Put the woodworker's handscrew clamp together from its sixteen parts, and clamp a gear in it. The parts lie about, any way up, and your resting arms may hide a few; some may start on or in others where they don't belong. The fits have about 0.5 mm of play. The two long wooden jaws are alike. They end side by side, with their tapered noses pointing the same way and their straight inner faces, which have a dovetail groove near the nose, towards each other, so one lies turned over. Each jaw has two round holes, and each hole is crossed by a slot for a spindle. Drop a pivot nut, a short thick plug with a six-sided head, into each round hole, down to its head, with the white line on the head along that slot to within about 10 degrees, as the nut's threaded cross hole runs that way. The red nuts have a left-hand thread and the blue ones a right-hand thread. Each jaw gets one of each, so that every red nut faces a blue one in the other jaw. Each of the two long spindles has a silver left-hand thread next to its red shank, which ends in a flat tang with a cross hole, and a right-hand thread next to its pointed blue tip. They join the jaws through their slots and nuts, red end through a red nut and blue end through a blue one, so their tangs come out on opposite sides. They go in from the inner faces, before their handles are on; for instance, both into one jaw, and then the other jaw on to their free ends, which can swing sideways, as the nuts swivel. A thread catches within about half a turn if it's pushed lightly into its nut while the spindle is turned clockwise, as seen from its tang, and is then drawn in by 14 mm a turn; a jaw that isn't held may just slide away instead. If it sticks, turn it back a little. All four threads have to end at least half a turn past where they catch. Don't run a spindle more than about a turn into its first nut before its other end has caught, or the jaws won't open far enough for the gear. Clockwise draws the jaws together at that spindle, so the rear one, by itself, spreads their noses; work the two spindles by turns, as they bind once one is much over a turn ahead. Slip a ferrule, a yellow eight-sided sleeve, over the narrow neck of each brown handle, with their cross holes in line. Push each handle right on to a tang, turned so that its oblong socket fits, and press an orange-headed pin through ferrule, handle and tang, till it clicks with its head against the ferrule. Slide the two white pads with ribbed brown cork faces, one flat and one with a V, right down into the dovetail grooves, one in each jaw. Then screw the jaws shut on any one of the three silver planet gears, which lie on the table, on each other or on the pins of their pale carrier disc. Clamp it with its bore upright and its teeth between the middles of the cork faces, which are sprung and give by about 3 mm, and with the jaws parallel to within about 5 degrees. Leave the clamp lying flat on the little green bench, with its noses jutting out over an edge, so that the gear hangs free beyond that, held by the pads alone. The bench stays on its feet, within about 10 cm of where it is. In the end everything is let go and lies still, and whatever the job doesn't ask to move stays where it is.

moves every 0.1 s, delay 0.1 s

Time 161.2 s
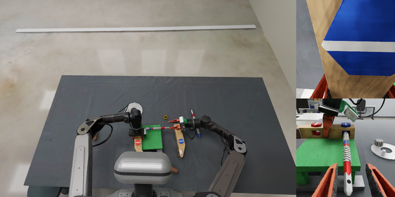C560 R529766353401510496496499600034 L479776332501597474600501505046

R501509499499499503500
R501507499499500503500
R501507499
R501506498499499502500
R500504499
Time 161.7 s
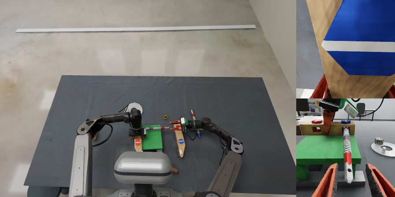C560 R531770353400507496496499600034 L479776332501597474600501505046

R499503499499499502500
R499503499
R500504499500500502500
R499503499
R499503499
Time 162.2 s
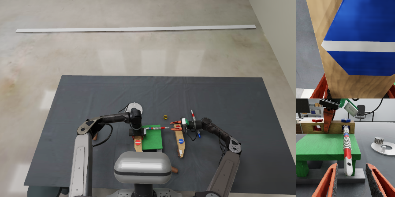C560 R533772353400505496496499600034 L479776332501597474600501505046

R499503499499499502500
R499502499
R498502499
R498501499
R499501499500500502500
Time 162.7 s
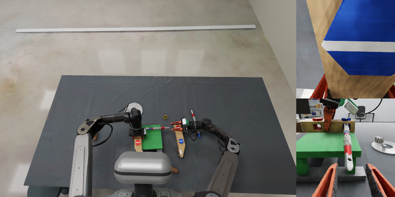C560 R533774353400503495495500600034 L479776332501597474600501505046

R499502499
R499503498
R499502499
hold
R499501499500499502500
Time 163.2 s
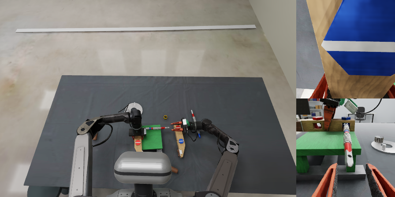C560 R534775353400502496496500600034 L479776332501597474600501505046

R499501499
R498502499
R497501499
R498500499
R498499499
